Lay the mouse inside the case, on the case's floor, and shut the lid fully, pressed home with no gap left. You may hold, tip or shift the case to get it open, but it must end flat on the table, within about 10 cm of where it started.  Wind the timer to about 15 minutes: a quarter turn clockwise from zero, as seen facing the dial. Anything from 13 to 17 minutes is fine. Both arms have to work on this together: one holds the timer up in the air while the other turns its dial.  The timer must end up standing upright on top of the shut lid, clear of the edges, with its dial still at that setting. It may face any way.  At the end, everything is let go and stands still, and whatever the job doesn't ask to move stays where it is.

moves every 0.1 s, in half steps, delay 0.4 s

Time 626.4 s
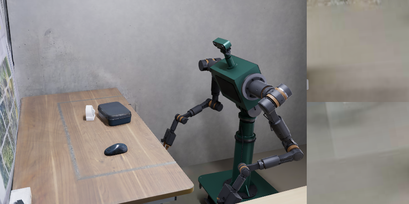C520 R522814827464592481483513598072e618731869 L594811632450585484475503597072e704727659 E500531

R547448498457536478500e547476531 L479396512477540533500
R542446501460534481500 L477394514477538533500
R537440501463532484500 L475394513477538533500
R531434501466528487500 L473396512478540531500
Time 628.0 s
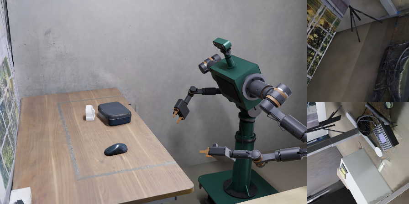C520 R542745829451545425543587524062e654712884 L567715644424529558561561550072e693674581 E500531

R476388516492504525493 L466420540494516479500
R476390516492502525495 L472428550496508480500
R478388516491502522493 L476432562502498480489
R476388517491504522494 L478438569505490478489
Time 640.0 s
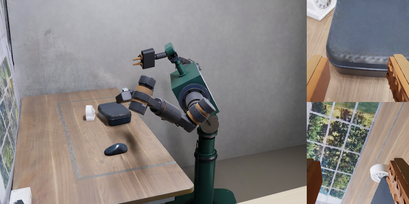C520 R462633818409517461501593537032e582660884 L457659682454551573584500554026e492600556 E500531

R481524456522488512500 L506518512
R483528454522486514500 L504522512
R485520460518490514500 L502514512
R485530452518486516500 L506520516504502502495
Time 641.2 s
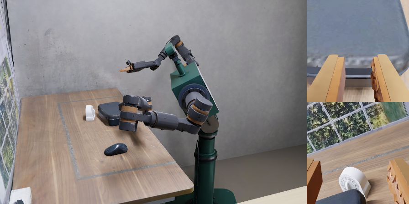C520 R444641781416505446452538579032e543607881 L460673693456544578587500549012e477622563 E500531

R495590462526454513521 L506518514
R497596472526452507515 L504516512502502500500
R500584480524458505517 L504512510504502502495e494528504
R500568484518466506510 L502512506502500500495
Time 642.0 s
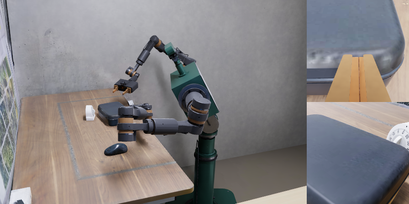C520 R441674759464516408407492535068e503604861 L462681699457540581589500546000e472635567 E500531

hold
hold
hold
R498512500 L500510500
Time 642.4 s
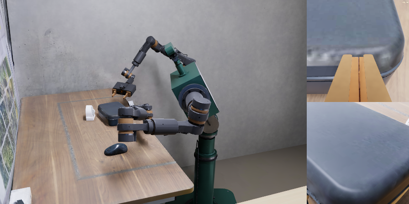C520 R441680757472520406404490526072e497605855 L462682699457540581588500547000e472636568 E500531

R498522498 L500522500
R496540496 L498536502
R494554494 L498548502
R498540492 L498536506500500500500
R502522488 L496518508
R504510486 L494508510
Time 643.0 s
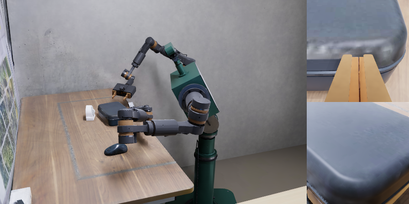C520 R441683757473521406404490526072e495607855 L462685699457540581588500547000e471639568 E500531

R504502486 L494504514
R506500486 L494502514
R506500484 L494500512
R502500492 L496498508
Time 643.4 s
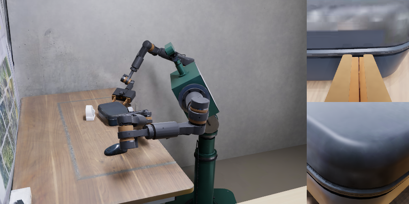C520 R440690755473521406404490526072e491612853 L461691700457540581588500547000e471645569 E500531

L500500502
hold
hold
hold
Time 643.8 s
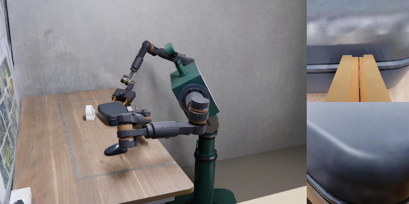C520 R440691753472521406404490527072e490612852 L459692703456540580588500547000e470645572 E500531

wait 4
R502502498 L500500502
R502502498
R502500498
hold
R504500496 L498500502
R504500496
R506496496 L502494502504500496500
R508490496498500500500 L502488502506500490500
R508482498 L502480502508500484500
R508476498 L502474502510500480500
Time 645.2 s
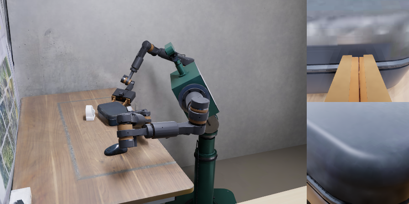C520 R440691753471521407404489527073e490612852 L459692703456540580588500548000e470645572 E500531

R506470498 L502470502514500478500
R504468498 L500468502516500476500
R504472496 L498474502512500478500
R504478494500500502500 L496478500510498482500
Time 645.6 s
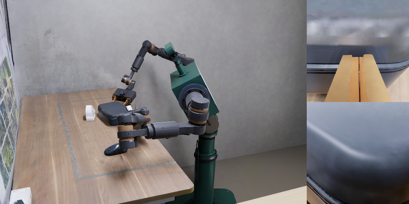C520 R441690753471521407404491528073e491611852 L461690704461541582587488547000e471645570 E500531

R502482494500504502500 L496480498508498486500
R500484492500506502500 L494484498506500488500
R498486490500508502500 L492486496508500488500
R498486490500510502500 L492486496508500490500
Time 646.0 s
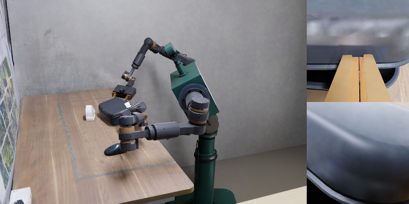C520 R441684753470521407405491529073e494606853 L462684704469539587584468544000e472645565 E500531

R498486488500512502500 L492488496506500490500
R496486488500514502500 L492488496506500488500
R496486486498514502500 L490488496506498488500
R496488486500514502500 L490488496506498490500
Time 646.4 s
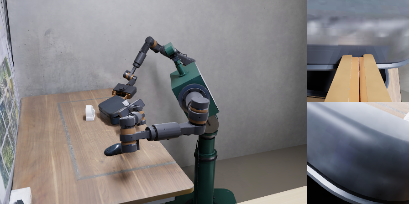C520 R440681752464522409407490535073e496605854 L461680704473537589580457542000e474645562 E500531

R496488488500514502500 L492488496506500490500
R496488488500514502500 L490488496506500488500
R496490486500516502500 L488488496506500488500
R496490486500516502500 L490488494508500490500
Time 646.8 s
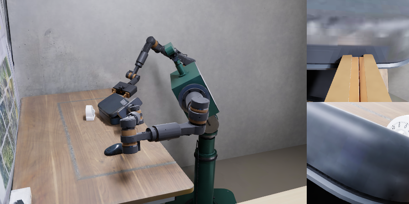C520 R438677750453521414412488546073e498605856 L459677703476535590575447540000e475645560 E500531

R496492486502514500500 L490488494508500490500
R496492486502514500500 L490490496506500488500
R496492486500512502500 L490492496506500490500
R496494484502510502500 L490492496506500490500
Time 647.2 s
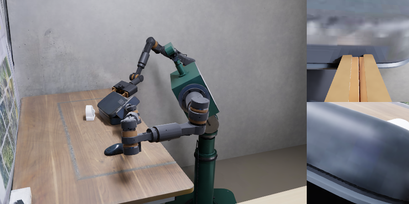C520 R435675748442520421419486557073e497606857 L457675702479533592570439537000e476646558 E500531

R500496490 L494496498
R506498494
R506500496
R504500496
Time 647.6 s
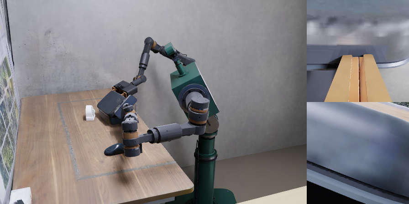C520 R433674747433520429426486566074e494606853 L456672701482529594565431534000e477646556 E500531

R504500494
R506500494
R506500496
R504500496
R504500496
R504500496
R506500496
R506500496
R504500496 L502498488
R504500496 L506498476500498502500
R500498496498498498500 L513500450498494502500
R492496498 L519500428496492500500
R480492500498496494500 L506504406482474494514
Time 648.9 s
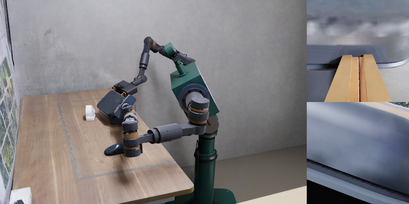C520 R433673746432520430427485567074e493605851 L456672701483529594563430533000e478646555 E500531

R472488503498492492500 L496508390468456491512
R464480505496492492500 L496502386462452491519
R460480503496490492500 L496500386462450491512
R460478501496492494500 L496498388462450491517
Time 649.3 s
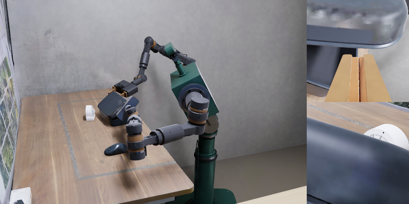C520 R434672744434521428425487565073e494605852 L459673690477533592560431540003e484642547 E500531

R460476497496494496500 L496500390460450491512
R468480491496494500500 L496498390460450493516
R474482489498494502500 L496498390460450491512
R478488488498496502500 L496500388460450491516
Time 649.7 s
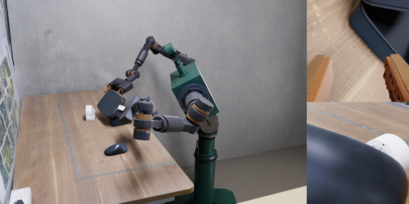C520 R427668744442523422419494558073e496605855 L457675664451560563531444577028e493617543 E500531

R480488490498498502500 L496500388460450491512e527418575
R482490488498496502500 L494508400464454491515
R482490488496496502500 L492516412468460493511
R482492490496496502500 L487532440480474494505
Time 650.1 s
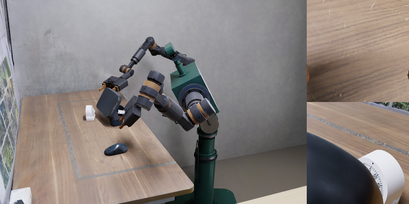C520 R420664743445521419417495555073e495606855 L457677638441578519491470595052e501591553 E500531

R480494490 L483546466492488496500
R484496490 L490544480496496498500
R490496492498498502500 L492532492
R494498498 L496516498
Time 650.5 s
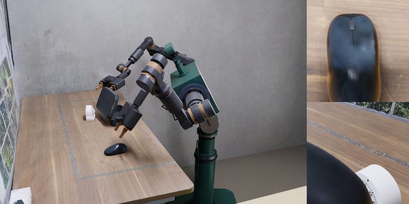C520 R416662740447518417415495553073e492606852 L455680617446582479458496591071e503580567 E500531

L500506500
L500502500
hold
hold
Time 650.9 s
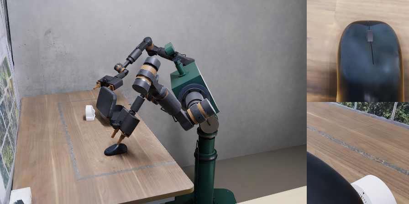C520 R413661738448517416415495552073e491606849 L452687613448581475455499589072e497583569 E500531

L500510504
L498522510
L498536512500502498500
L498546512
L500548506
L502546500
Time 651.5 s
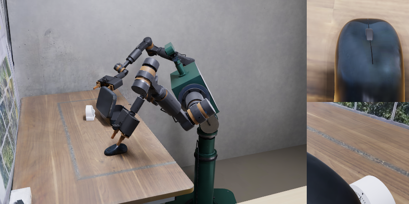C520 R413661739448517416415495552073e490606849 L452690614448582475455498589072e494585570 E500531

L502538500e470540495
L502530500e476536492
L504518500500502498477
L502504500500502498477
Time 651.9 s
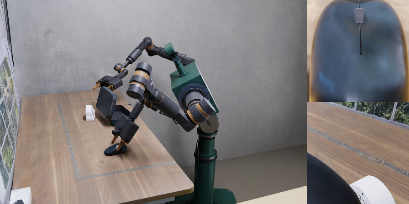C520 R413661739448517416415495552073e490606849 L451699616448582475455498589072e488591573 E500531

L500500500500500500486
L500500500500500500491
L500500500500500500491
L500500500500500500491
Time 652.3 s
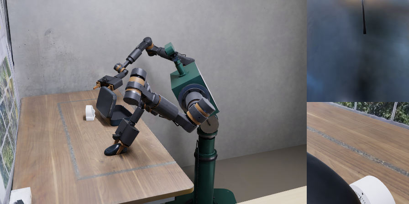C520 R413661739448517416415495552073e490606849 L452703616448582475456499590061e484596573 E500531

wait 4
L500488500
L500476500
L498450500
L498426502
L501426530500512502490
L503432556500524504490e536462505
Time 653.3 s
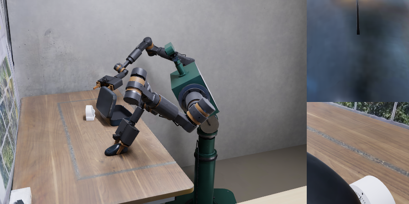C520 R413661739448517416415495552073e490606849 L452701615449582475456500590059e487593572 E500531

L508456586502536502490e514476524
L514480610502544500490
L516490616498546502490
L518492622498550502490
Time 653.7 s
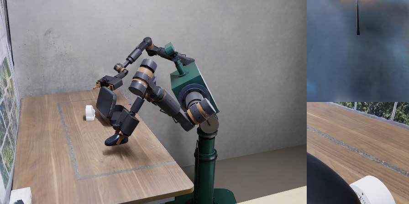C520 R413661739448517416415495552073e490606849 L453688619448582478461500592059e494585572 E500531

L518494622500550500490
L518494620500548500490
L518494620500548500490
L518494620500548500490
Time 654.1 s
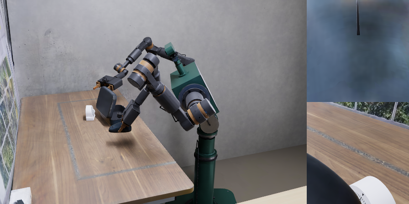C520 R413661738448517416415495552073e490606849 L456682643442582497494499600059e495581580 E500531

L518496620500546500490
L518496620500546500490
L502498616500532500490
L488502612500518500490
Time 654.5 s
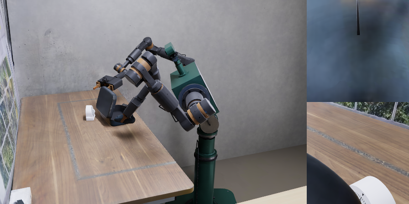C520 R413661738448517416414495552073e490606849 L459681670445581519532499595059e492582591 E500531

L468506609498498500490
L452510603500480498490
L455522583500480500490e496536600
L459530563498482500490
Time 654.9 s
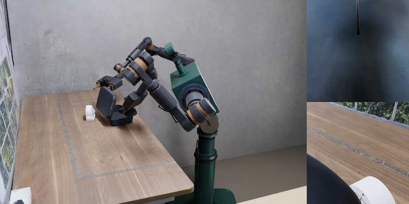C520 R413661738448517416414495552073e490606849 L460679699453581535559500581059e489585607 E500531

L471546537500490498490
L478560514500496500490
L482562502
L488558498
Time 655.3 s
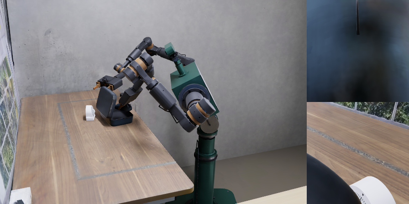C520 R413661738448517416414495552073e490606849 L449682718449581528546499589059e488591626 E500531

L492546496
L498534498
L500526500
L500520500
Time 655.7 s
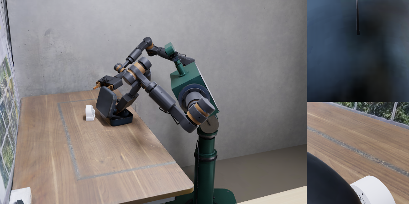C520 R413661739448517416415495552073e490606849 L445695719448581526545500590059e486597633 E500531

L500510498
hold
hold
hold
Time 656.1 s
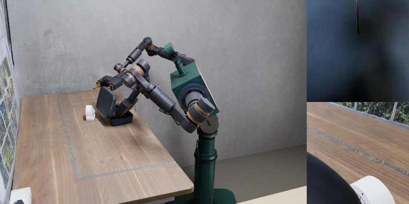C520 R413661739448517416415495552073e490606849 L445700719448581526545500590059e484600635 E500531

L500502500500500500514
L500502500500500500514
L500500500500500500508
hold
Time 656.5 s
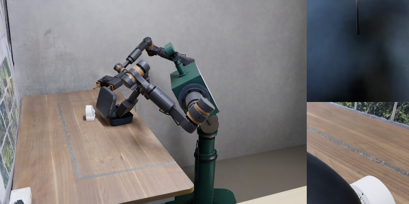C520 R413661739448517416415495552073e490606849 L445701719448581526545500589059e484601635 E500531

hold
hold
L500490502
L502482502
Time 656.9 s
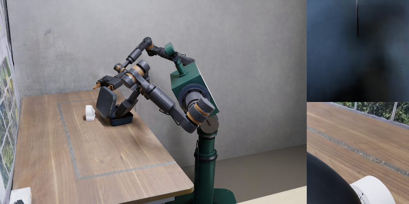C520 R413661739448517416415495552073e490606849 L445701719448581526545500590072e484600635 E500531

L508462500
L514444498
R502500498 L526426494
R502500498502498500500 L538414489
R510506500504490506500 L541424469
R520510500506482512500 L543438447
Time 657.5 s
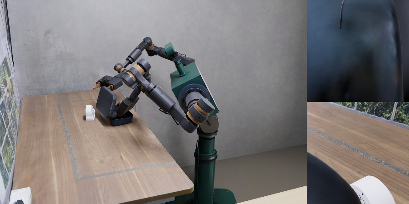C520 R413661739448517416415495552073e490606849 L447697720449582526545500589072e486598634 E500531

R522512498508478514500 L545454427e511460422
R522512496508476516500 L544466413502502500500e508466412
R518508492508476518500 L530472419506510502500
R512504488508476520500 L515474428508514506500
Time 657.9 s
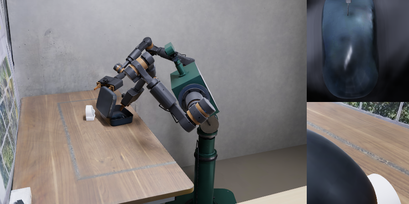C520 R415662738452517414412492547073e490606848 L456681714449582526546500589072e490588626 E500531

R512504490508478520500 L495482440512524508500
R516506492510480518500 L477486452516534510500
R530512505512488520500 L459492461520542512494
R540518517514494522500 L447496469522548512494
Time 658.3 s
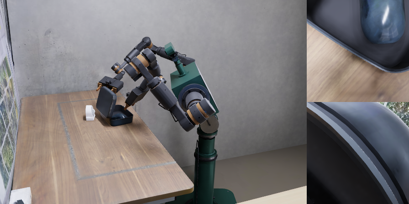C520 R419664737467516407407477529073e488605845 L464674697449581531550499587072e491583605 E500531

R544522521514494522500 L443498469524548512494
R542520521516494524500 L443496469524548512495
R542526519516496524500 L439498469522544512494
R542528517514498524500 L442500477520538512500
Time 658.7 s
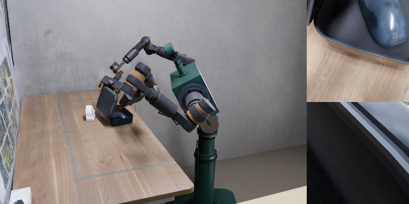C520 R425665735476520405409460515073e488603843 L458670688455570556574495567068e487592577 E500531

R524516510508500512500 L460498481510522510500
R524520506506502508500 L452500487506518510500
R536536505510504512500 L444502503512528510500
R538540501508506502500 L444512511508524508500
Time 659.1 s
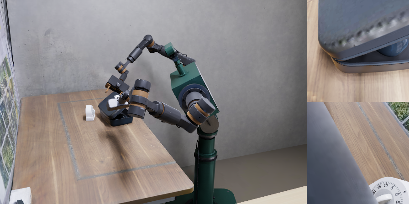C520 R434671739475526407419442505073e492601848 L447670683476554581594492533061e489602558 E500531

R536540500508508492500 L444518517506516504500
R538526499506504494500 L444518527504510502500
R538510499 L444520535502506502500
R536506502 L445520545
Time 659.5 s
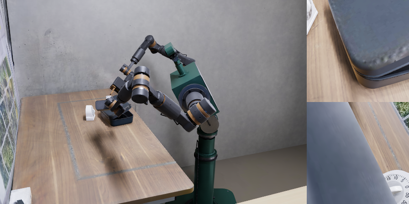C520 R440676741470530409424435503073e495603852 L436668682488544589599499514060e488593569 E500531

R538504503 L443522549
R524518502 L445522551
R508532500 L443524553
R502534500 L443524553e469556564
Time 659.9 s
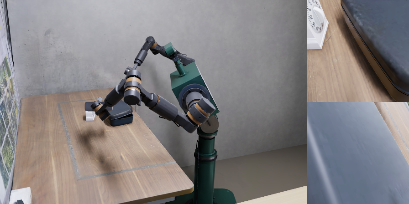C520 R448681740469534411423436503073e496606856 L423671688493541591600501507060e479600580 E500531

R502534500 L443524551
R502526500 L451522547
R502522500 L457520545
R500518500 L468514530
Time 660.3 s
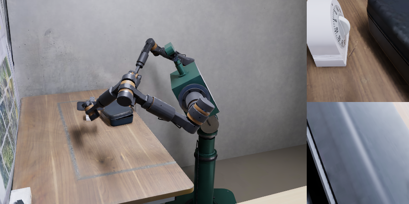C520 R452686741469534411423437503073e496610858 L410675699493541591600501507060e472609595 E500531

R500516500 L482512518
R502508500 L492506508
hold
hold
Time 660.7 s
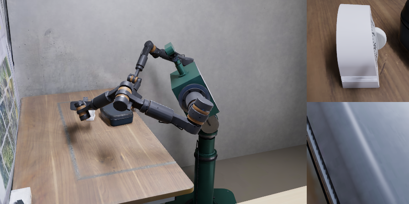C520 R452690741468534411423437504073e494614858 L400678708494541591600501506060e468620607 E500531

hold
R502506500
R500508500
R500506500
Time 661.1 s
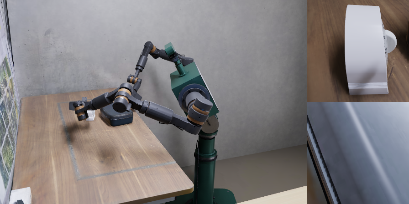C520 R452691741468533411423436504073e494615859 L398679710494542591600501506060e467623611 E500531

hold
hold
hold
R500494502 L500506504500502500500
R500484502 L502512508
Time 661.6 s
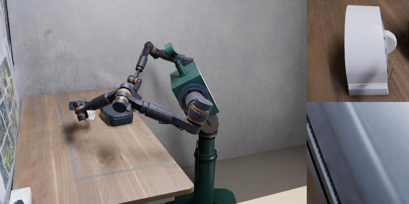C520 R452691741468532411424435504073e494615859 L398679710494542591600501506060e467623611 E500531

R502464506498504494500 L502526516500504500500
R506446510496504492500 L502536522
R512432526490508484500 L504536524500504500500
R517422538484512476500 L504526522
R514430536484510478500 L500520522
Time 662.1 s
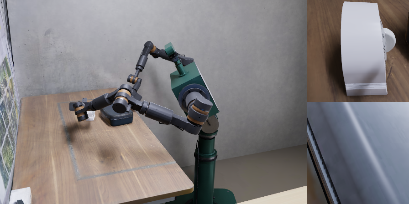C520 R452690742468534411421438505073e495613859 L398681711495541591600501505060e467625612 E500531

R512442532488508482500 L502514524
R508462522492506488500 L502510520
R504476512496504494500 L500508516
R502490506 L500506508
